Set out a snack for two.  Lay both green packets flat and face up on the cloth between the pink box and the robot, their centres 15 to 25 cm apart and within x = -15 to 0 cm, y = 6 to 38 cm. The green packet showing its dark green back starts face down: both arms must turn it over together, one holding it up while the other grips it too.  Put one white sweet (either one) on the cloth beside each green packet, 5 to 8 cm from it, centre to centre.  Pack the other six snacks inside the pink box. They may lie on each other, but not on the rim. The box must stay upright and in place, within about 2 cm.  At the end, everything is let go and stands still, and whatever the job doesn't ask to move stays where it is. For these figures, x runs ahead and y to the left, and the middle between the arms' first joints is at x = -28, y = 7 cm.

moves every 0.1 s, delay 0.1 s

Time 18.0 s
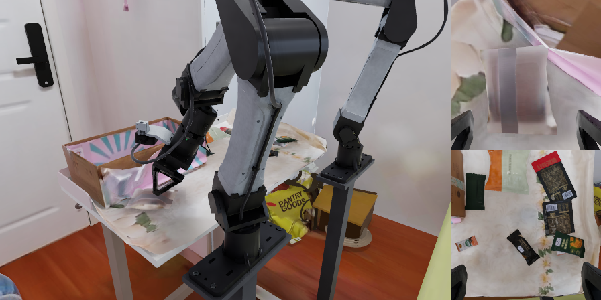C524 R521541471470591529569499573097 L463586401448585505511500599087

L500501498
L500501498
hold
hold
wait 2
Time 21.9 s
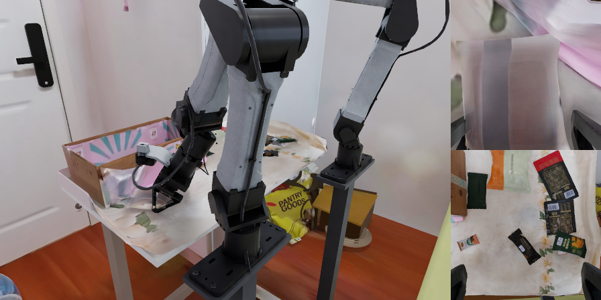C524 R522541470470591528568500573097 L461598402445584506510500600076

L500500500500500499491
L501500500500500499491
L501500500500500499491
L500500500500500499491
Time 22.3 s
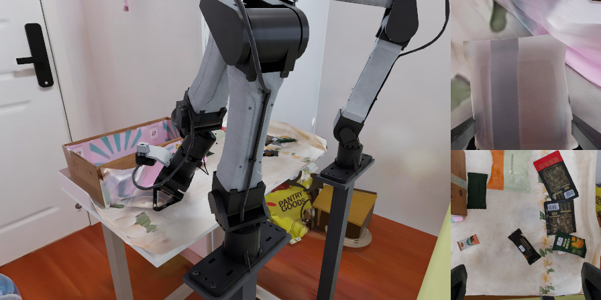C524 R522541470470591528568500573097 L461598402445584506510500600064

L500500500500500499491
L500500500500500499492
L501500500500500499493
L501500500500500499495
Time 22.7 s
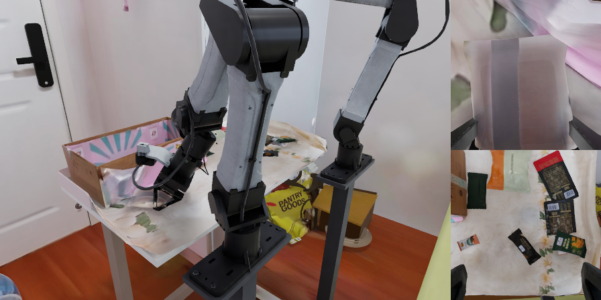C524 R522541470470591528568500573097 L461598401445584506510500600061

L500500500500500499506
L504493497
L508486495
L513470492501502499500
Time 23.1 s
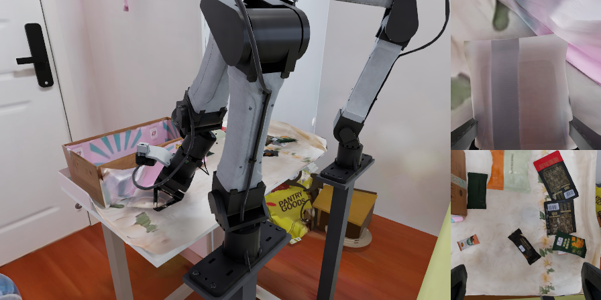C524 R522541470470591528568500573097 L462598400446584504510502600061

L516456494504504500500
L517443498506507500500
L518436501508509500500
L521433499507510498500
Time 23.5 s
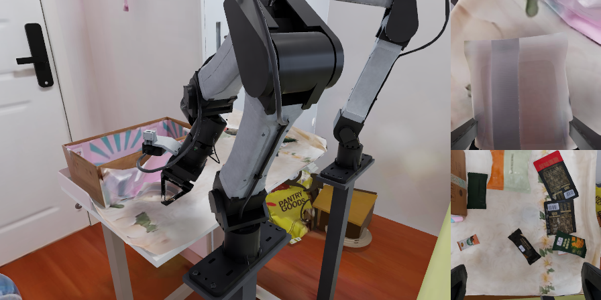C524 R522541470470591528568500573097 L469587391449586501515507599061

L524432497507511497500
L520430503506515495500
L517429508506518493500
L497450526504520492500
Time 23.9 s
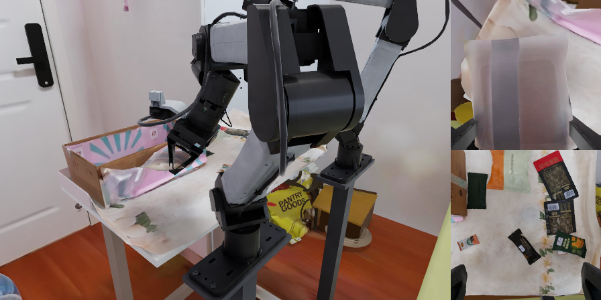C524 R522541470470591528568500573097 L476565387453588507526506596061

L480472541502522491500
L465497552498523491500
L459508558498525491500
L456511560499524492500
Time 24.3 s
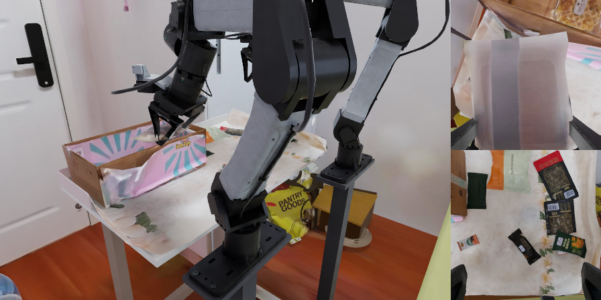C524 R522541470470591528568500573097 L467559399462592513539503592061

L454508561501523493500
L453511562502522493500
L452514561502521494500
L460522553503519494500
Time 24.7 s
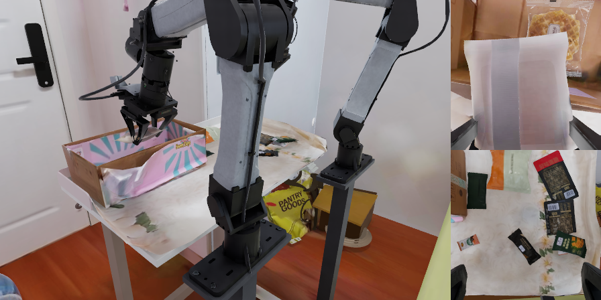C524 R522541470470591528568500573097 L451567418473595515555503583061

L466528545504518495500
L480530531504513496500
L488529521504509498500
L495520513504505499500
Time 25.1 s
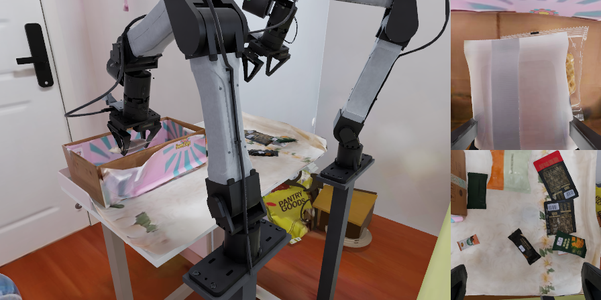C524 R522541470470591528568500573097 L441579430479596517566501575061

L501519505502504498500
L503514502501503497500
L502508503502502497500
L501504504502502497500
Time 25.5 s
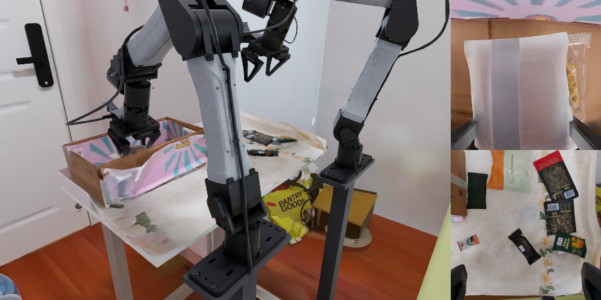C524 R522541470470591528568500573097 L440584431478596519567501574061

L501503504502502497500
L501503503502502497500
L501502504502502497500
L501502503502502498500
L501502503502502498500
L501502503502502498500
L501502503502502498500
L501502503502502498500
L501502503502502498500
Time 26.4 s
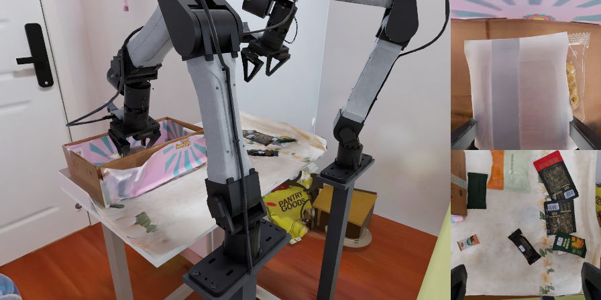C524 R522541470470591528568500573097 L440584432479596519568500573061

L501502502
L501502501
hold
hold
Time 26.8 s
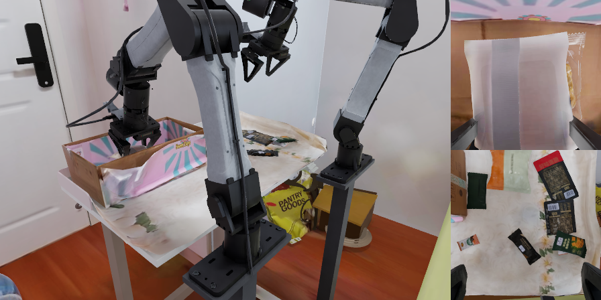C524 R522541470470591528568500573097 L441584432480596521569499572061

L499504500
L499507500
L500510499
L501510499
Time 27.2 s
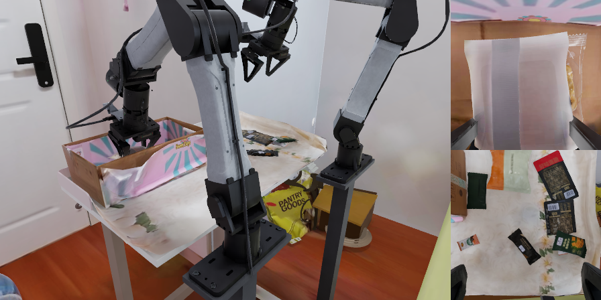C524 R522541470470591528568500573097 L441585433480596521569498572061

L501508500
L500507500
L500508500
L501510500
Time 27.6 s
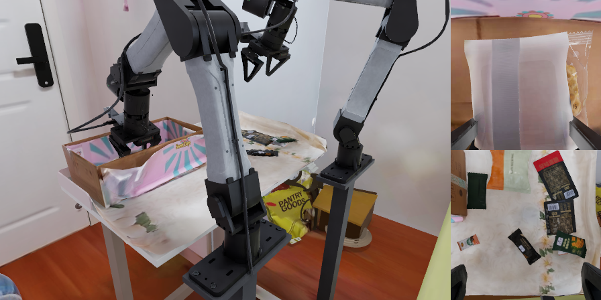C524 R522541470470591528568500573097 L440588433480596521569498572061

L502512499
L502512497
L500500500500500500500
L500500500
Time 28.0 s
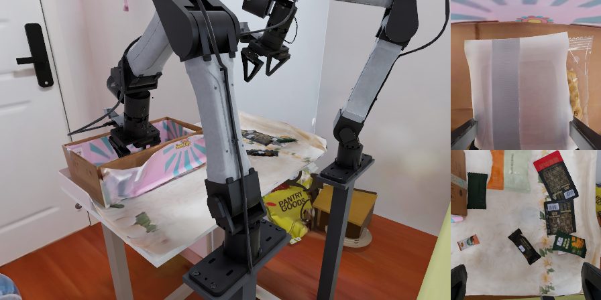C524 R522541470470591528568500573097 L440589433479595523569498572061

hold
hold
R502510499499496499495 L500500500500500500514
R504521498498493498495 L500500500500500500514
R508542495497485495491 L500488500500500500508
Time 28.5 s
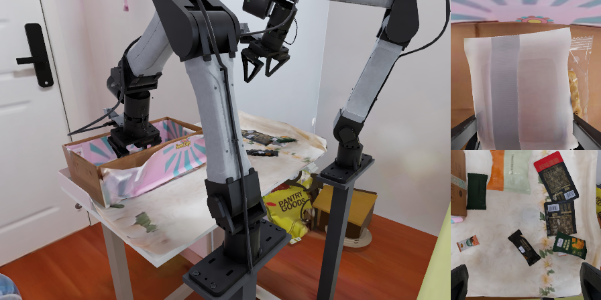C524 R522543471469591528568500574093 L440589433479595523569498572070

R510557492496478493491 L500477499
R512569489496473491491 L497451499
R512573487495471491491 L491424503505500504500
R509568487495470491491 L489408493508500508524
